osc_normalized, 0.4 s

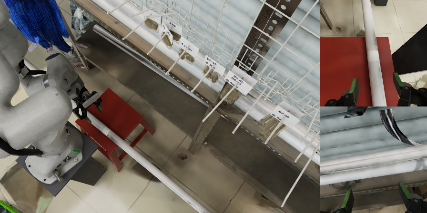R 348 -547 682, 83 0 -55, -1 -100 -2, 88. L 178 406 76, -16 -62 -77, -98 1 19, 70. Camera 58 -85 1443, 24 20 -95, 63 -78 0

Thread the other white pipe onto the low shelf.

[0.000, 0.000, 0.000, 0.000, 0.000, 0.000, -1.00, -0.057, -0.215, -0.265, 0.013, 0.002, 0.000, -0.75]
